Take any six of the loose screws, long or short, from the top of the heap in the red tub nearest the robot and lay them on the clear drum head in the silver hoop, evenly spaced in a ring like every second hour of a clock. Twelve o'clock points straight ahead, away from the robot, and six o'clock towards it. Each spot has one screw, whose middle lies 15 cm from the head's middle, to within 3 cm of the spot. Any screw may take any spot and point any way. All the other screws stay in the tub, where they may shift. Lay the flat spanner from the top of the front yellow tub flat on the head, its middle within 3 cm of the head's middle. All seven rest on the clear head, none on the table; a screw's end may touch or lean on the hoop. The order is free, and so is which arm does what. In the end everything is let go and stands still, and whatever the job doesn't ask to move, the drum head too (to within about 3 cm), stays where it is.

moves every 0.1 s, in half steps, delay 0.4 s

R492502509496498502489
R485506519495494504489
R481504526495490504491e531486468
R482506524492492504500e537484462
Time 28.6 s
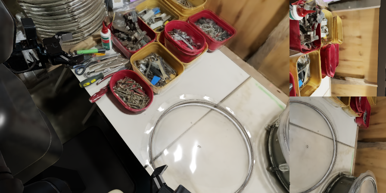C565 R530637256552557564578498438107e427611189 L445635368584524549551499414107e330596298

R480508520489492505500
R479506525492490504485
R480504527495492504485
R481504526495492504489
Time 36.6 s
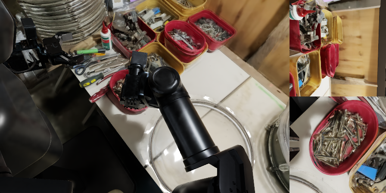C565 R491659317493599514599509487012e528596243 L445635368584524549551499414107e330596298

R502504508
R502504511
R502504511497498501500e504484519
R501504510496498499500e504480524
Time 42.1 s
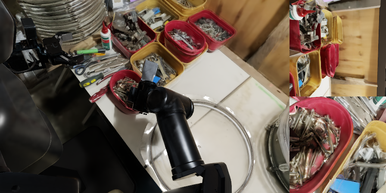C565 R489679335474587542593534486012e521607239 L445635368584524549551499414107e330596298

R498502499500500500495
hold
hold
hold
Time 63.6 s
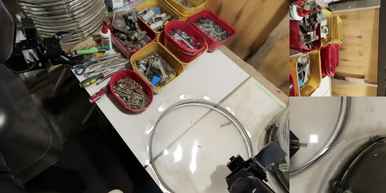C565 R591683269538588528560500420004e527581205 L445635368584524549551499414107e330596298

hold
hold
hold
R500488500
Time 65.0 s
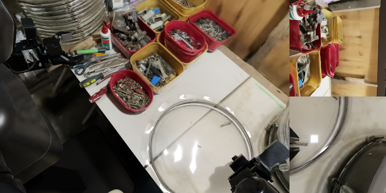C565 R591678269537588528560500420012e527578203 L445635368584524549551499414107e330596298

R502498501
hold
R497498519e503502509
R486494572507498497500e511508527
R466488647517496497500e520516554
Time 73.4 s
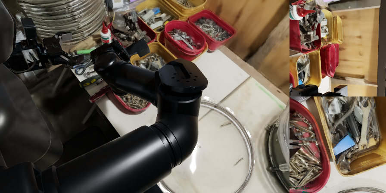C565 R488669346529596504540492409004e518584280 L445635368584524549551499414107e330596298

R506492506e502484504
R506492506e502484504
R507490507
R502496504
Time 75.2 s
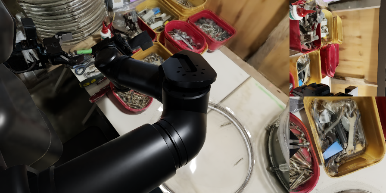C565 R493662352531594515541500409004e521578279 L445635368584524549551499414107e330596298

R622464544543490482497e527508441
R627456533543488478497e528508435
R629452518542484473497e526508428
R626450501538480468497e523508424
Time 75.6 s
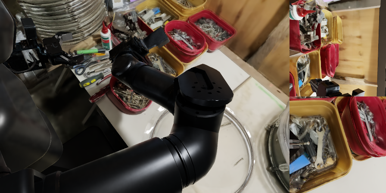C565 R510658364536584540546521414004e525579271 L445635368584524549551499414107e330596298

R622452482532478466497e522506419
R611458465527474463497e517506416
R599466448521470461497e512504412
R585482429514466461497e509502410
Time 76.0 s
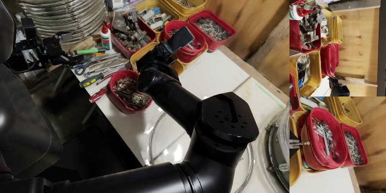C565 R533647372541558570562538432004e530581258 L445635368584524549551499414107e330596298

R573498411505464460497e503498408
R560518394495464461497e498498408
R548538379485464464497e494496407
R541554364479464467497e489494411
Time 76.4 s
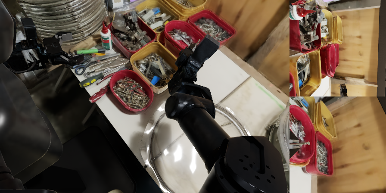C565 R551637366534531589586529457004e533581242 L445635368584524549551499414107e330596298

R535568348472464470497e485492414
R529580335464466474497e480490417
R525588323459468478497e478488421
R522584316458472484497e476488427
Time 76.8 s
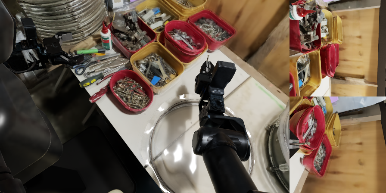C565 R559641346513528595599502486004e533581224 L445635368584524549551499414107e330596298

R520582310454476489497e473486432
R516574307455478492497e471486438
R512564314456482495497e472486444
R508554324459486497497e472486451
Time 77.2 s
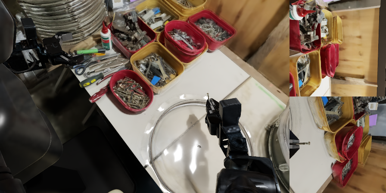C565 R562657314493551586597484517004e529578209 L445635368584524549551499414107e330596298

R504540340462490499497e475486457
R502530358468494501497e478488464
R499522385475496502497e481490474
R499516413480496501497e488494482
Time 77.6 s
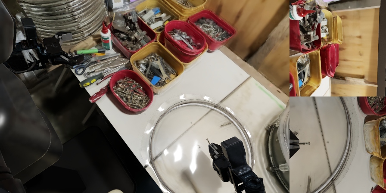C565 R563672272482578560591490540004e524575196 L445635368584524549551499414107e330596298

R501508448487498501497e492496490
R503504478e496498495
R503502492
R503500495
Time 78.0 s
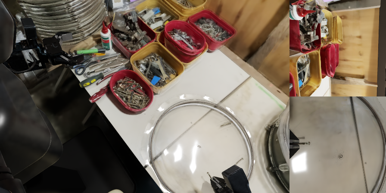C565 R562677251479587545589498546004e520574191 L445635368584524549551499414107e330596298

R503500495
R503500495
R503502495
R502502497
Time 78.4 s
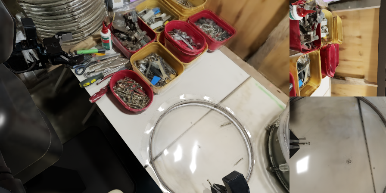C565 R562677247478588542589500546004e520573190 L445635368584524549551499414107e330596298

hold
hold
R500510500
R500518500
R497524501
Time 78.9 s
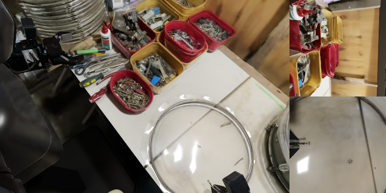C565 R562677247478588542589500546004e520573190 L445635368584524549551499414107e330596298

R496522499
R496520499
R497518501
R497516501
R497508501500500500514
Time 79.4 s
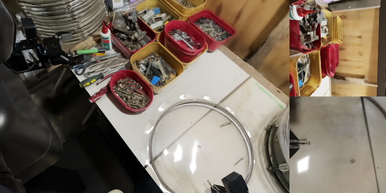C565 R563680246479588542589500546004e521575191 L445635368584524549551499414107e330596298

R497504501500500500508
R496502502500500500506
hold
hold
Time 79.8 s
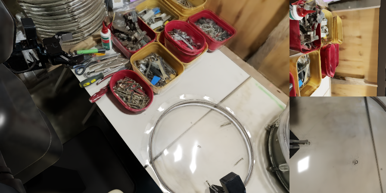C565 R563683246479588542589500546004e521576193 L445635368584524549551499414107e330596298

hold
R500500500
hold
R500488500
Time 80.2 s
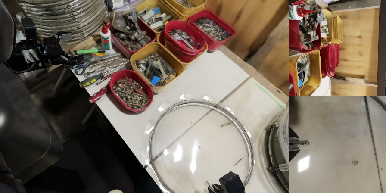C565 R563684247479588542589500546012e521576193 L445635368584524549551499414107e330596298

R500476500
R502478501
R504476505
R503472502
R503478502
R503488502
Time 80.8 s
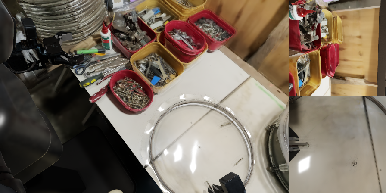C565 R562682246478589541589500546012e521575191 L445635368584524549551499414107e330596298

R501496503
hold
hold
hold
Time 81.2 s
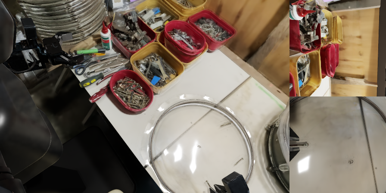C565 R562678246479588541589500546012e520573190 L445635368584524549551499414107e330596298

R497500515499496502500e506504509
R481504555498486506500e519512529
R458508611498470511500e536522557
R428508661496458514500e547532586
R402500694495448516500e549538611
R372488710495442516500e544542629
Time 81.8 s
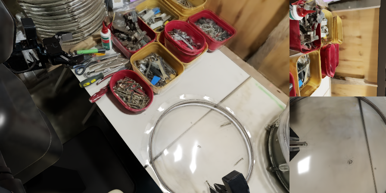C565 R562678248477589540588501547012e521574192 L445635368584524549551499414107e330596298

R349476712496440514500e532544641
R331462700498440513500e519544646
R323452678500444512500e504540644
R329446648501450510500e492534633
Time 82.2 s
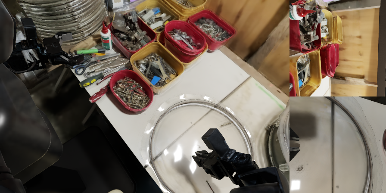C565 R547678278459587526570512571012e528580209 L445635368584524549551499414107e330596298

R345444616501458510500e483526613
R378454580500470507500e482518586
R423470548501482503500e487512553
R466488519502492501500e493506522
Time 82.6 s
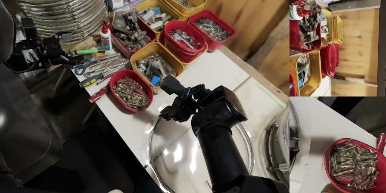C565 R511669318445583501532520593012e531588237 L445635368584524549551499414107e330596298

R489498505
hold
hold
hold
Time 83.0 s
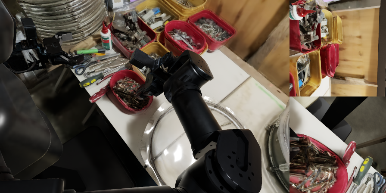C565 R495663329443582493518520596012e529591251 L445635368584524549551499414107e330596298

R490510501
R483518501500498500500
R478524497
R478526497499496502500
R481526497
R485526497
